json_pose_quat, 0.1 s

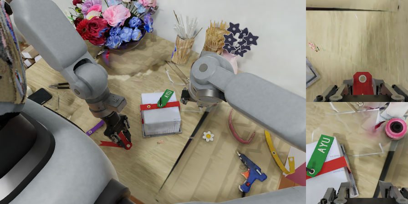R 461 -93 188, 35 18 -92, 36 -93 -5, 43. L 256 48 86, -1 -34 -94, -100 -2 1, 29. Camera -14 -225 848, 50 31 -81, 52 -85 0
{"right": {"position": [0.461, -0.093, 0.188], "rotation": [0.060, -0.964, -0.175, -0.191], "gripper": 0.043}, "left": {"position": [0.256, 0.048, 0.086], "rotation": [0.128, 0.703, -0.689, 0.119], "gripper": 0.029}}

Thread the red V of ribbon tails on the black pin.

{"right": {"position": [0.466, -0.111, 0.186], "rotation": [0.052, -0.964, -0.181, -0.190], "gripper": 0.044}, "left": {"position": [0.264, 0.046, 0.094], "rotation": [0.121, 0.720, -0.671, 0.125], "gripper": 0.022}}
